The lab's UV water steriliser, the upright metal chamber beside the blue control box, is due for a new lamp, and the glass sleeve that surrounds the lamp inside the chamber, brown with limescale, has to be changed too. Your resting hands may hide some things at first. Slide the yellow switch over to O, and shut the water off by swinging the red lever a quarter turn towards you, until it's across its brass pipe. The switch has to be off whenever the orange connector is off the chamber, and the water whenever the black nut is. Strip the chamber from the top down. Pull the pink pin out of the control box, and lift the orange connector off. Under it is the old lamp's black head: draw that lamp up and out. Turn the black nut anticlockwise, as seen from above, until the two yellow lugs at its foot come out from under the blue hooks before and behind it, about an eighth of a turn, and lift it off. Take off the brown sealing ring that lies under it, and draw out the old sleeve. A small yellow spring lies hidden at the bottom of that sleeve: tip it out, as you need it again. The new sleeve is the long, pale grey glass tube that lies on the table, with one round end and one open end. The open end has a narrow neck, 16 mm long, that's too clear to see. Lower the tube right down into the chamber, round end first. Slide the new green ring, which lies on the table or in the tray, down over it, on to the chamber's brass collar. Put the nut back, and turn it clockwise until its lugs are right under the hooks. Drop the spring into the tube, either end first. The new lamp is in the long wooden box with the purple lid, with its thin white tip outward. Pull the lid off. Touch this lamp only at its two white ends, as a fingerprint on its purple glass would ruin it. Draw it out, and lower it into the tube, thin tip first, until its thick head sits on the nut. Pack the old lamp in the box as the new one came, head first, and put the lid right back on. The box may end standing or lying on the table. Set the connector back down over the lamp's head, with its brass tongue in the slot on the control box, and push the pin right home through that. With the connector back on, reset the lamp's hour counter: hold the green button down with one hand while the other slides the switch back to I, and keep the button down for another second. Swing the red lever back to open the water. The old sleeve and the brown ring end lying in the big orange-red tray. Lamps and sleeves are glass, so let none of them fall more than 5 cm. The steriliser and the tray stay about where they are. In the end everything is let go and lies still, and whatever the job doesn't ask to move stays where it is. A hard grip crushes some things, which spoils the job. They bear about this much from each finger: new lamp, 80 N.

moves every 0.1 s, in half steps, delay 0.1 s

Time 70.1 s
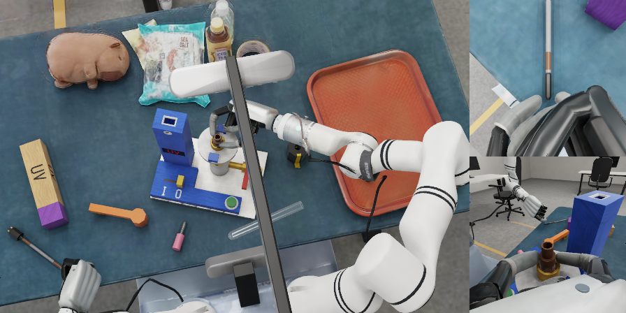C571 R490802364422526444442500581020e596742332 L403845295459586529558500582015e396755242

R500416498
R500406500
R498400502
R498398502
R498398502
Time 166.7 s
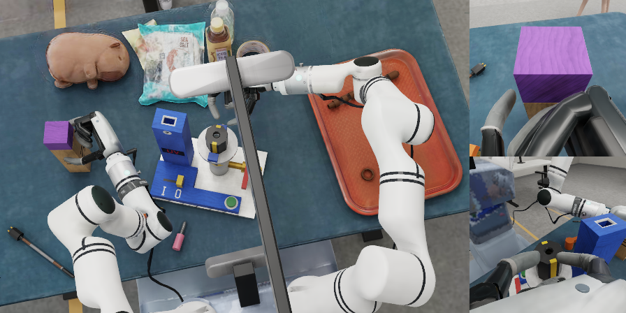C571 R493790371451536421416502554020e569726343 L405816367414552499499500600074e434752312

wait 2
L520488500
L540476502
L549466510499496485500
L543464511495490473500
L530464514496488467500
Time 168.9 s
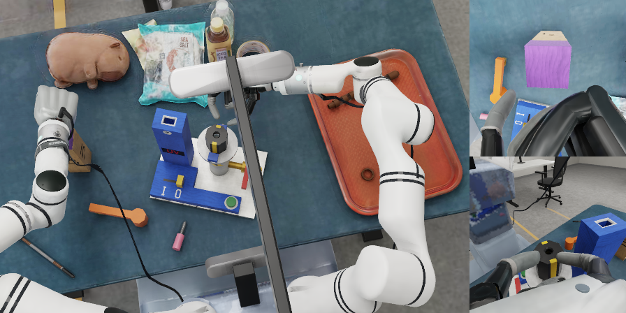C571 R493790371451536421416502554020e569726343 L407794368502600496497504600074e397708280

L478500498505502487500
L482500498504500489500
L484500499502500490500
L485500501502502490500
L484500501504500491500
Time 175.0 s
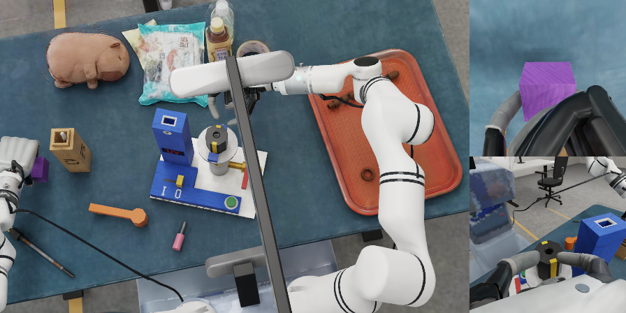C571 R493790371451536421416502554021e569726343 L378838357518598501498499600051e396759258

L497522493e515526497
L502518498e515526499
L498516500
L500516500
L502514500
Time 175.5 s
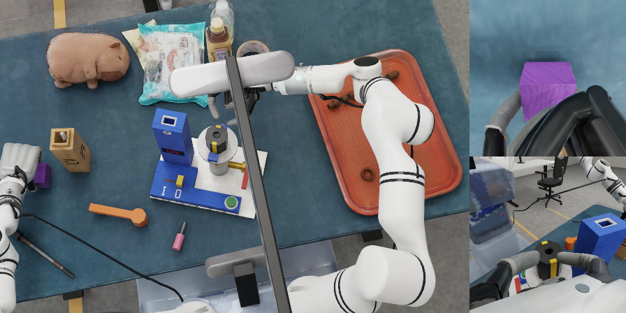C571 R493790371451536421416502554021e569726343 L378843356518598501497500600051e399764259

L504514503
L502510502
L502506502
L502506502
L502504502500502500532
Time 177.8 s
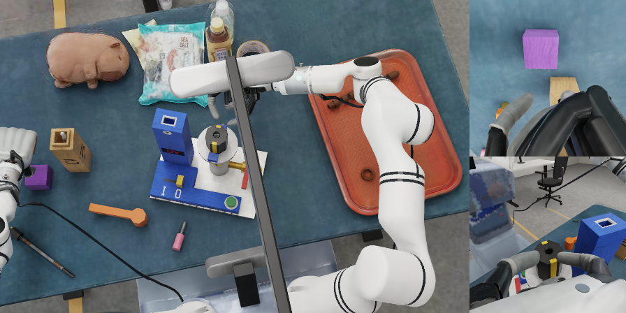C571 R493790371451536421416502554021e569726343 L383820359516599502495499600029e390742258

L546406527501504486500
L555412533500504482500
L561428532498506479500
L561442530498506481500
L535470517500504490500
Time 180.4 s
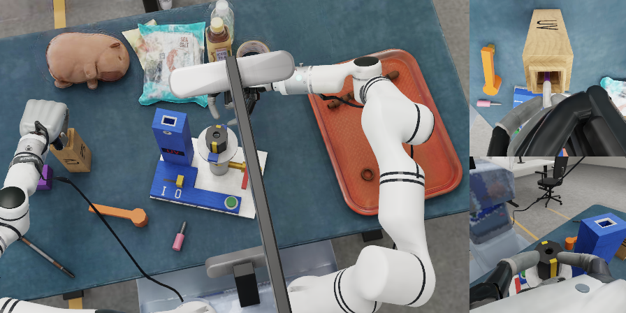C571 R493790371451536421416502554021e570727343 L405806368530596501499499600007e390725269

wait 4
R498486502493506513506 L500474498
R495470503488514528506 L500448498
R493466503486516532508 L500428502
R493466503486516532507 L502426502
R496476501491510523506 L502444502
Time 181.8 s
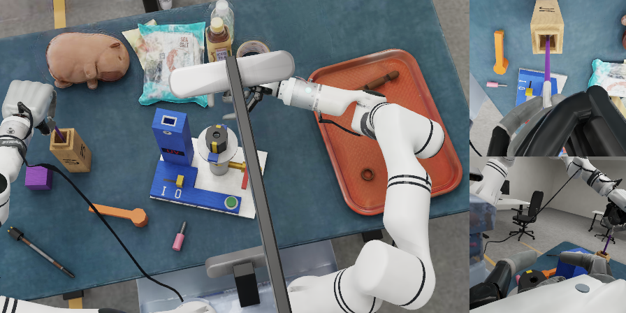C571 R491779372430501429430483569030e577737341 L405782367530595501499500600007e396701267

R496478501489512522505 L500442502
R495476503489510522508 L500444502
R495470505489512526508 L500434500
R496478501492510521506 L497440504
R495476503489512522507 L502444500503500495498
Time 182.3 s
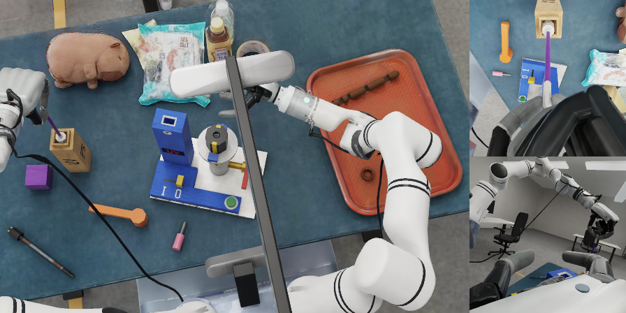C571 R490773372425480437441476578036e578744339 L405767367530595501499500600007e403690266

R493466505486516530507 L509438498503500486498
R491462502485518536509 L515448499507500475498
R493462503485518536508 L519472496511500467498
R495464503483516535509 L522488490510500461498
R495464505483516535508 L524486493510500459498
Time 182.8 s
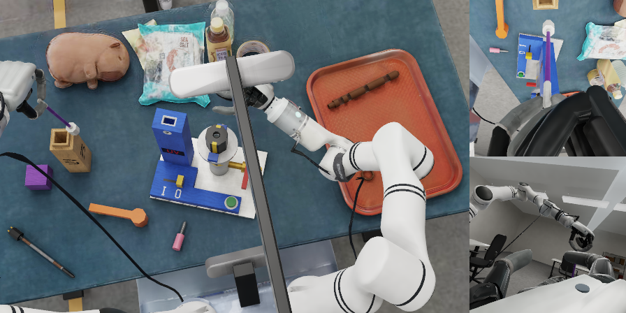C571 R488764373426453451460473587042e577753337 L408757366548588505499495600007e403688261

R493464505485518536509 L524484494510500461498e465550473
R493462503485518536508 L524486494510502461498e466554475
R498476502490510520506 L522488494511502464498
R500492502496502507500 L524488494510500461498
R501498504 L524488493510500461498
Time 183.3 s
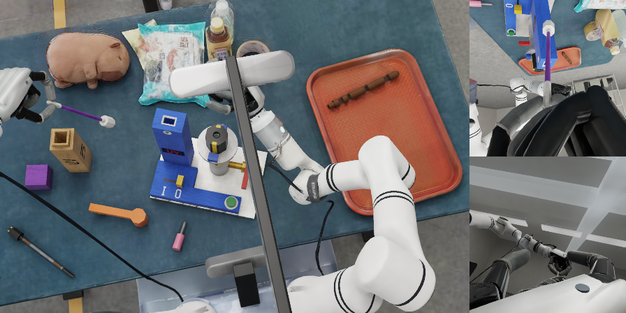C571 R486757373435432466477475594048e572762333 L414754364575565511497487599007e395701255

L524488493512502462498
Re507506495 L524490494510502461498
Re507506495 L524490494510500461498
L524490493510500461498
L526492491510502461498
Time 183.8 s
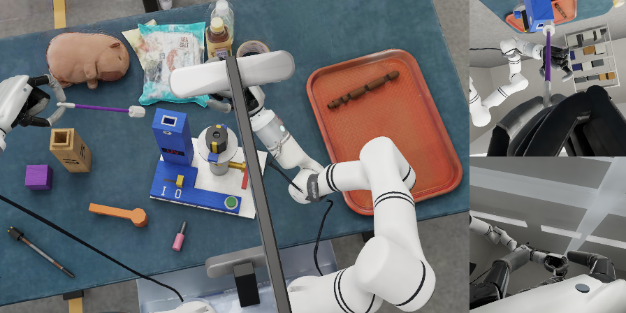C571 R486757374436431466477475594048e573762333 L420752363592536515492480598007e390715251

L526492493510502461498
L526492493510502461498
L524494493510500461498
L526494493510500461498
L524496493509502463498
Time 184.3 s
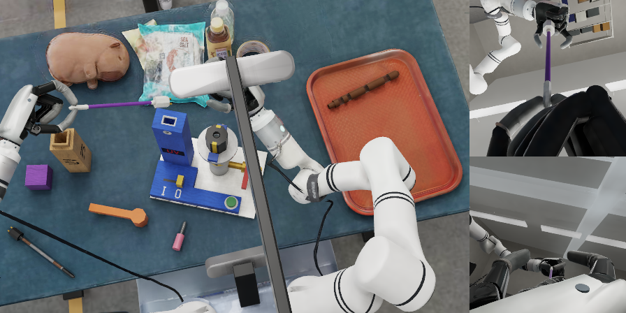C571 R486757374436431466477475594049e573763333 L426750361599502516485476596007e389731249

L522496494508502469498e511568496
L515498495507500475498e511558494
L508498500503500486498
L511496498503502486498
L513496496505502483498
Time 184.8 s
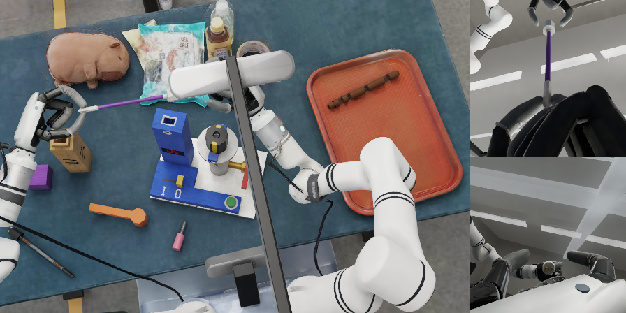C571 R486757374436431466477475594049e573763333 L431749359597479514480474595007e391745248

L515498497506502479498
L513500496504500480498
L507500497502500490498
hold
hold
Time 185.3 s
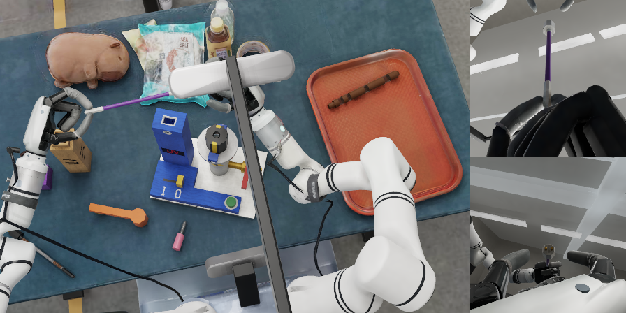C571 R486757374436431466477475594049e573763333 L433749359594467513478473594007e393751248

hold
hold
R483492493
R466482485500500498500
R472484486
R477486491
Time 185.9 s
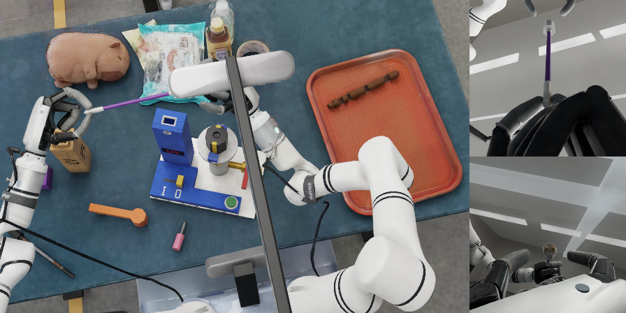C571 R482755372435432466477474594049e572762333 L433749359594467513478473594007e393751248

R477486493
R474484489
R483490493
R487492495
R487492495
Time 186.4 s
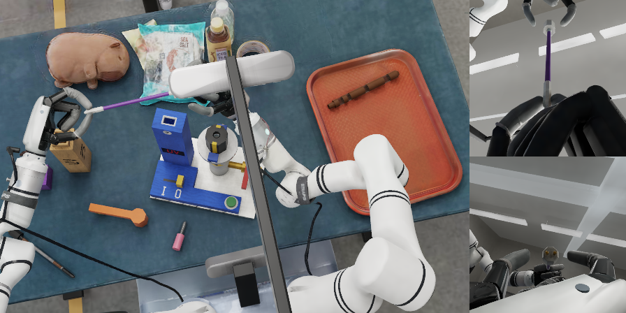C571 R478753370435432466477474594049e569762334 L433749359594467513478473594007e393751248

R485492495
R485492495
R487492495
R491492496500500500470
R493492496500500500470
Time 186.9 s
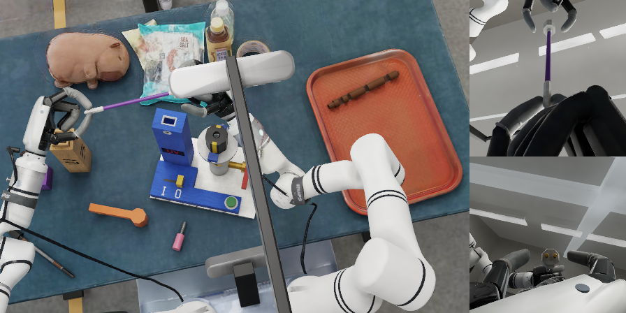C571 R474751369435433466477474594040e568761334 L433749359594467513478473594007e393751248

R496496497500500500464
R498498498500500500481
R498498500500500500484
R498498500500498500484
R498498498500498500484
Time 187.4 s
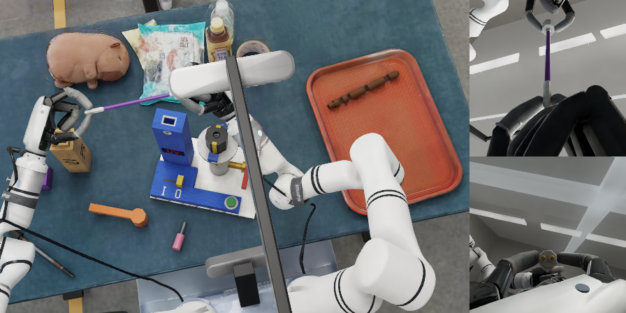C571 R474750369435432466478474594020e567761334 L433749358594467512478473594007e393751248

hold
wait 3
L500500500500500500524
L500500500500500500524
L500500500500500500515
L502500500500500500505
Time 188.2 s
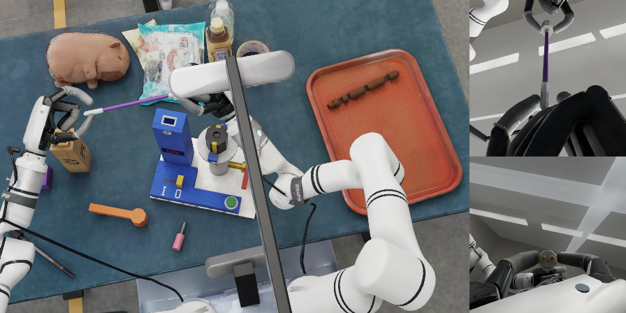C571 R474750368435433465477474594020e567761334 L433749359594467513478473594019e393751248

hold
hold
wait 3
L474500495
L451500488
L445520477501498515500
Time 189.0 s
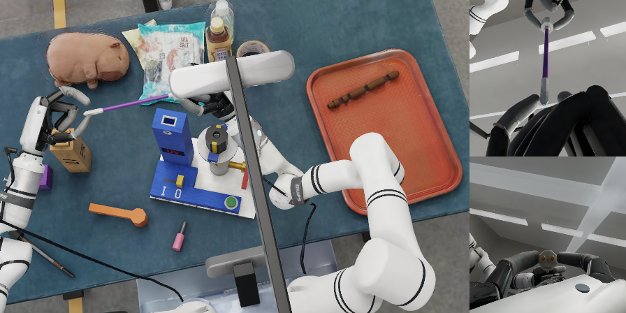C571 R474750368435433465477474594020e568760335 L430749358593466512478474594020e393750248

L456538467502500529500
R509496498505500485490 L467552463503500535500
R515492495508498469490 L477556463504500540500
R522490494509498463490 L487558463504502540500
R518492489508498461490 L485556462504500540500
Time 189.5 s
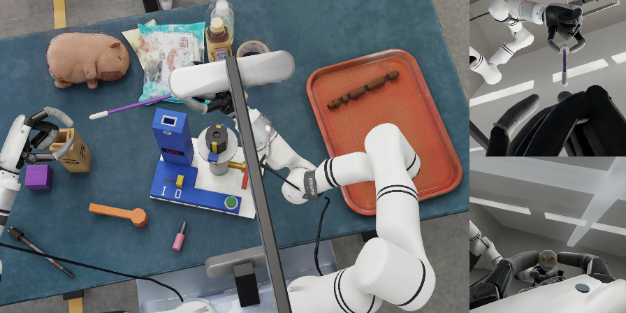C571 R476749368426444462473474593020e575752337 L422759350599492512486465593020e392746245

R519492487508498461490 L487556463504500540500
R521492488508496461490 L485556462504500540500
R520494490508496461490 L487556463505500538500
R518492489510498461490 L487556463505500538500
R517490485510498461490 L487554463504500540500
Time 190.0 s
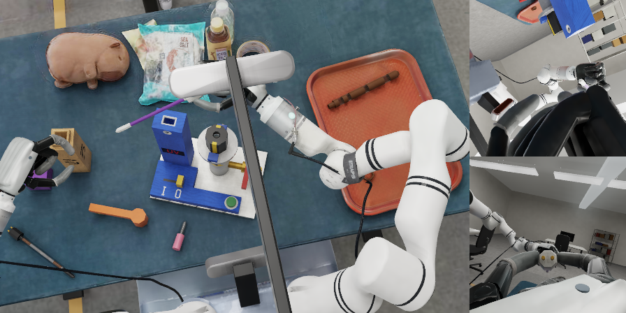C571 R481747366412480458462478590020e588724337 L419775340594531512502457590020e393745240

R517490485508498461490 L487554461504500540500
R517492487510498459490 L487554461505502538500e513508466
R517492487510496459490 L489554461503502537500e515510466
R517492487510498461490 L487554463505500538500
R516492489512498462490 L489554463505500538500
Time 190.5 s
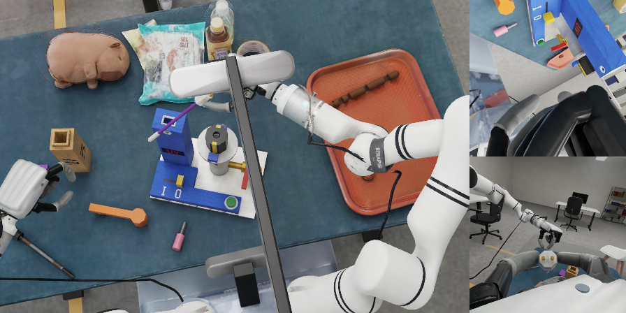C571 R485744363411511456455485588020e591699328 L416788331580559513517457588020e395746233

R516494491512498460490 L489556463505500538500
R515496497512498460490 L489556463505500538500
R511498498512498462490 L489556461505500538500
R510500502512498462490 L491556462505500538500
R509502508512498462490 L491554462503498537500
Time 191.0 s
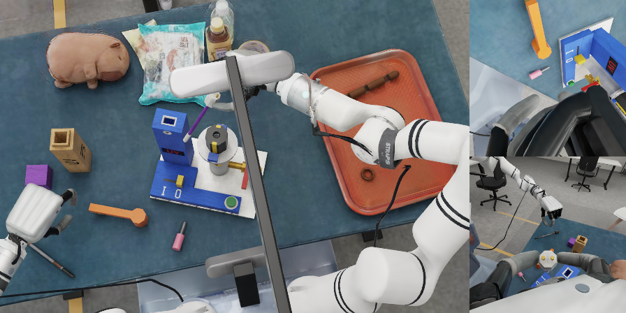C571 R489743362422545458449493586020e588681313 L413803322554583517533461586020e400747224

R508504512512498462490 L491554464503498537500
R504518511511498465490 L491556464505500538500
R502530509510498469490 L491556462505500536500
R501524504503498484490 L491556462505500536500
R500510500 L491556462505500538500
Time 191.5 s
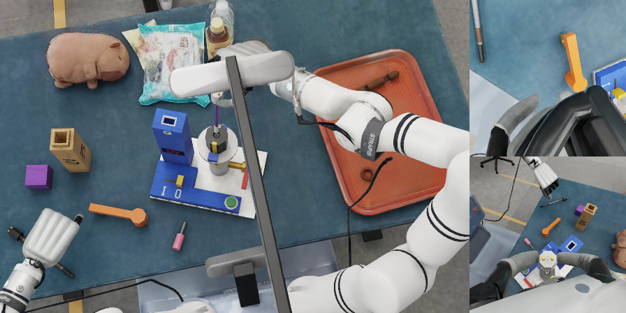C571 R490747364440570462446500584020e581674307 L410818312518596522547472584020e409752215

L491556462503498537500
L491558462503498535500
L491558462505500536500
L494558460505500536500
L499536475500498518500
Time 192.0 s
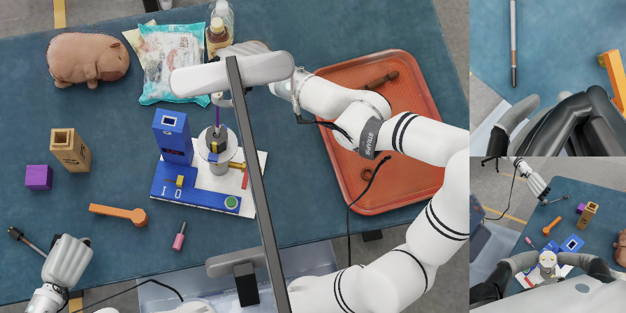C571 R490747365440570462446500584020e580674307 L407831304486595527555485582020e420758209

L498532479501498516500
L492534478504500523500e542528496
L495538473502498521500
L497520485502498513500
L498518487500498508500
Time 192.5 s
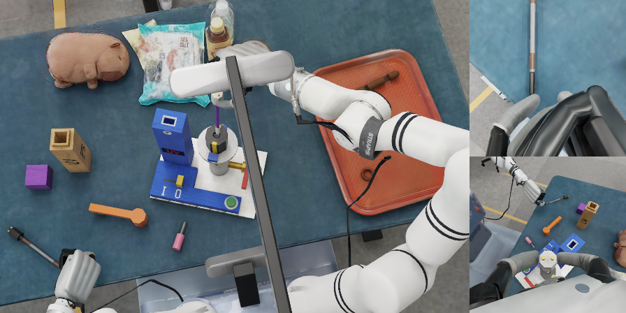C571 R490747365440570462446500584020e580674307 L406839299469590529556493582020e429764208

L496518487502500511500
L499520485500500510500
L498516487500500508500
L498514489500500508500
L498514489500498508500
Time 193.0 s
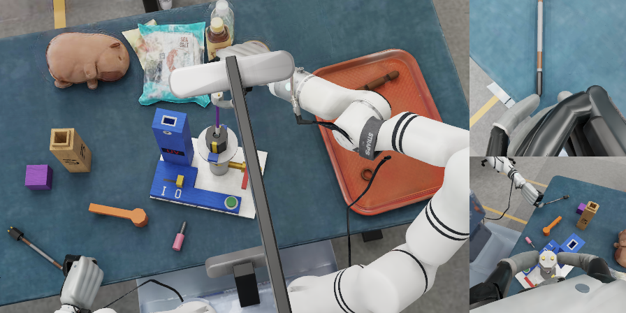C571 R490747365440571462446500584020e580674307 L405843297461587530557497582020e432767208

L500514490500500508500
L500512490501500506500
L499508494
L501504496
L500502498
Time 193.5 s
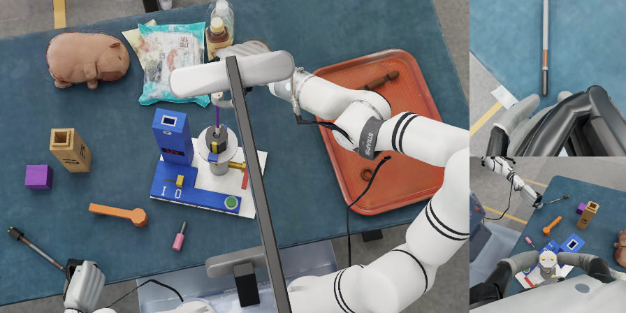C571 R490747365440571462446500584020e580674307 L405845295456584531557500582020e435768209

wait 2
R496504499500502498490
R490506498
R491504496
R496508499
R500512500500500498490
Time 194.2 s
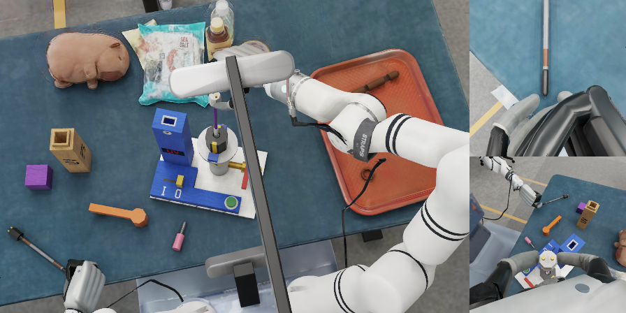C571 R489749364441571462447500585020e577673307 L405845295456584531557500582020e435769209

R500512500
R498510500
R500512500
R500510500
R502510502
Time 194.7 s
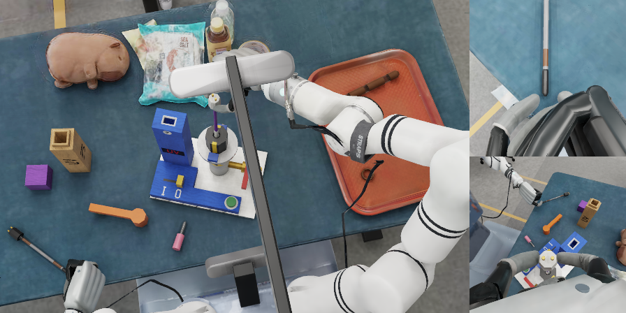C571 R489751364441572462446501584020e576673309 L405845295456584531557500582020e435769209

R502514500
R502512500
R502510500
R502510502
R504508501
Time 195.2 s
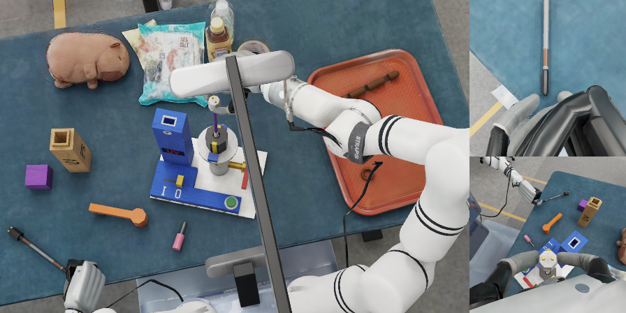C571 R489754364441572462446501584020e574674310 L405845295456584531557500582020e435769209

hold
hold
hold
R502522502
R502544502
R502564498
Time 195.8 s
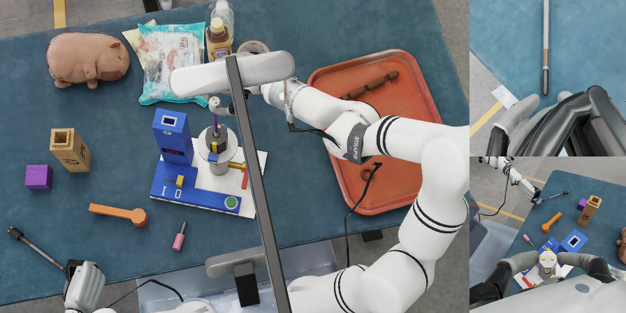C571 R489759364441572462446501584020e572675313 L405845295456584531557500582020e435769209

R500570500
R500544500
R502546500
R500560502
R502548498
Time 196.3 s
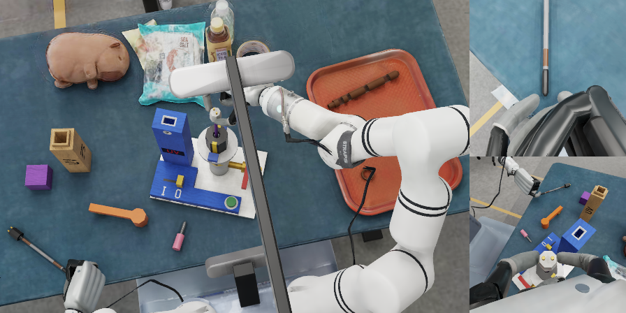C571 R489771364441572463446500584020e567680321 L405845295456584531557500582020e435769209

R500540500
R500544502
R502548500
R499536504
R499530504
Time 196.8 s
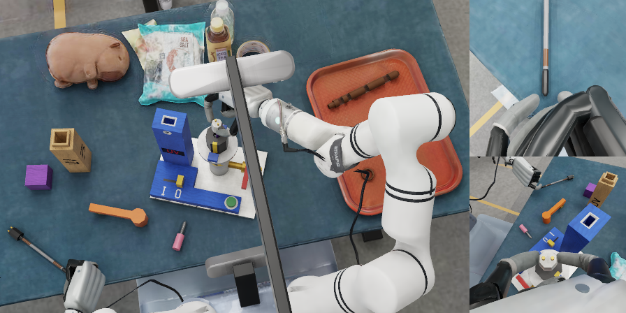C571 R489783364441572462447501584020e562688329 L405845295456584531557500582020e435769209

R502526502
R502520502e503522515
R500516502
R500514502
R500512502
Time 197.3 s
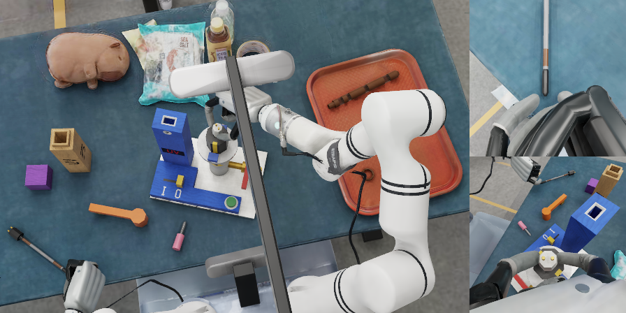C571 R489789364442572462446501584020e561694333 L405845295456584531557500582020e435769209

R500512502
R500510502
R499508504
R498504502502500500530
R500500502502500500530
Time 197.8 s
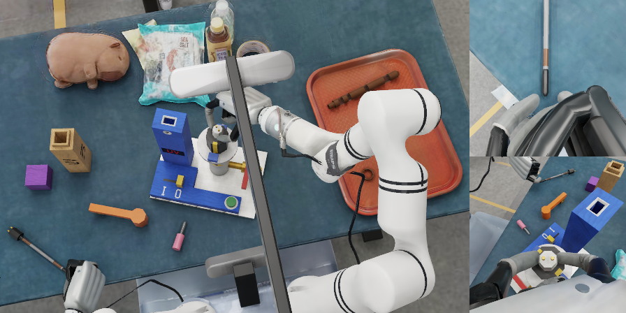C571 R489791364441572462446501584020e561696335 L405845295456584531557500582020e435769209

R500500502500500500521
R500500502500500500507
hold
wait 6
L491512502
L487522506
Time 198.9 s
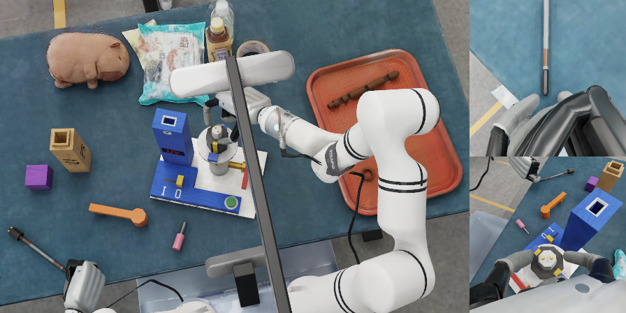C571 R489791364441572463446500584039e561696335 L405846295456584531557500582020e434769209

L486522509500502500500
L492514509
L493512507
L493512507
L492510509
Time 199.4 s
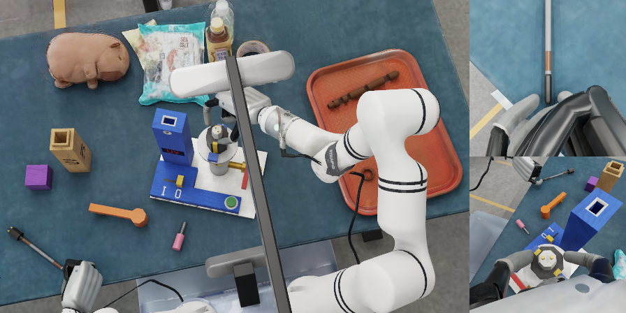C571 R489791364441572463446500584039e561696335 L402851296456584531558500582020e431772213

L494510509
L495510507
L495508505
L497504504e487498506
Le489496502
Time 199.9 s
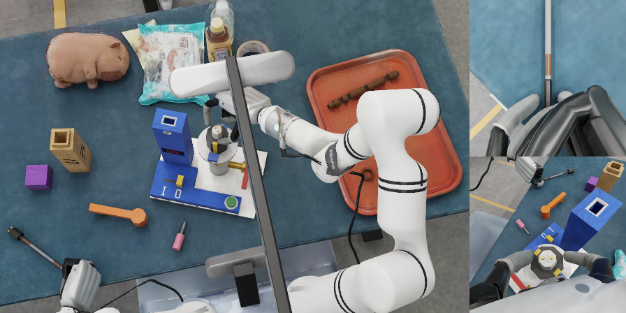C571 R489791364441572463446500584039e561696335 L401853297456584531557500582020e430774216

hold
hold
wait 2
L500504500
L500504500
hold
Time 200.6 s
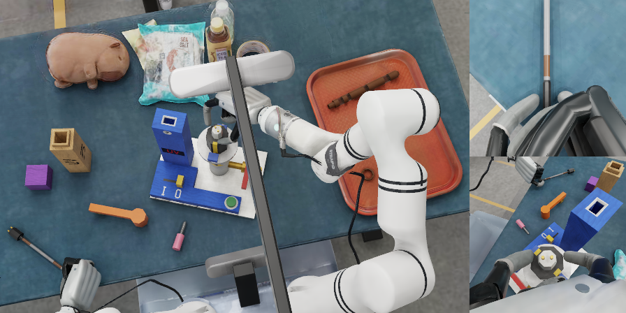C571 R489791364441572463446500584039e561696335 L401853297456584531558500582020e428773216

hold
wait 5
L498502502498500500494
L498502502498500500494
L497504504498500500490
L497506504500500500492
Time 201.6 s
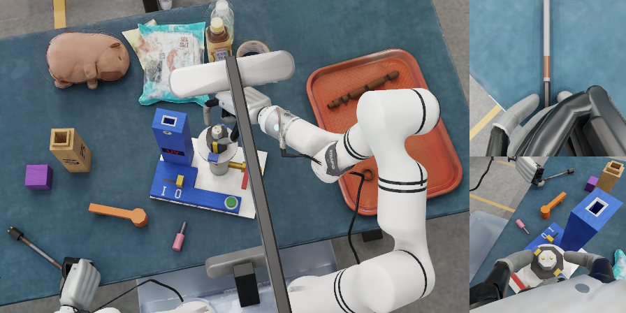C571 R489791364441572463446500584039e561696335 L400853297456584531558500582017e428773217

L498504502500500500488
L502504502500500500492
L504502503
L504502503
L504502501
L504502501
L504502503
L504502503
L504502501
L504502501
L504502503
L504502503
L504502501
R515480507 L504476503
R528460514500498502500 L503448505499500496498
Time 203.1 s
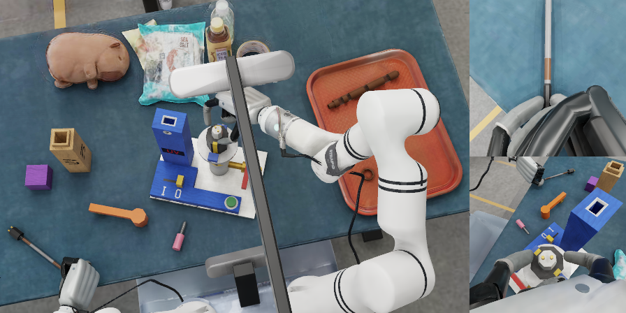C571 R489790364441572462446500584039e561696335 L400853298456584531558500582007e428772216

R508458491503490507480 L498430518498496489498
R479466461504482511480 L497430528497492483498
R463468442502478513489 L499428535498492481498
R478480467502488509500 L498456520500496490498
R479488463504486509486 L498456522500496490498
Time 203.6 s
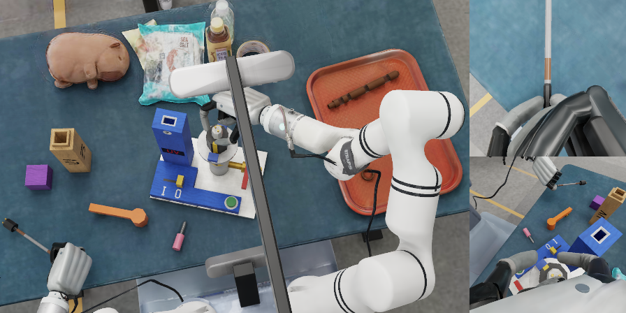C571 R487782359441568457437495578024e568693333 L400838303466590527553495585007e425763209

R472494447506480511486 L498448528496492481498
R463494431506476511500 L499432538498492479498
R476514434509478508500 L499434538498492481498
R488532436513478507500 L499436538496492479498
R496544436513480505500 L500436541496492479498
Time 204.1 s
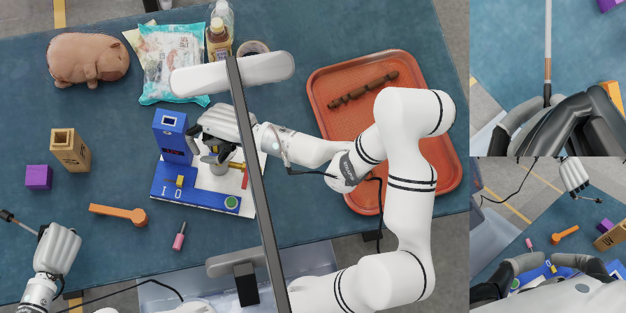C571 R481782345444567452425484565006e567699336 L400825310481596521544489589006e418755208

R498526461507490504500 L499460526500496490498
R508534471509494498500 L501460525500496490498
R515552474517492495500 L500452529498492481498
R520566463516492493500 L501438537498492481498
R513544476511494496500 L499458524498496487498
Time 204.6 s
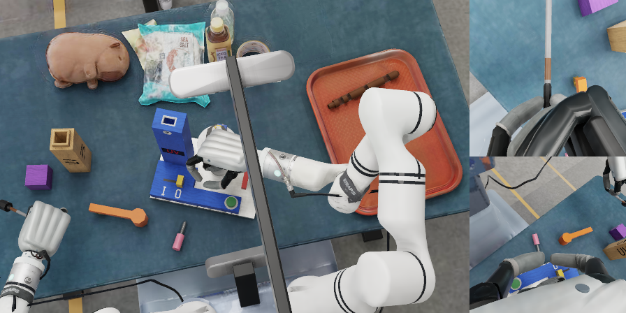C571 R483795335450575457418476553006e565714341 L399812319497598518534484593006e409745211

R514542480511496494500e503544507 L501456527498496487498
R519554485520496490500 L501444535496492479498
R520560480519496487500 L502434541496492479498
R519554487521496488500 L500436539498492479498
R518550491521496486500 L500436539498492479498e474456528
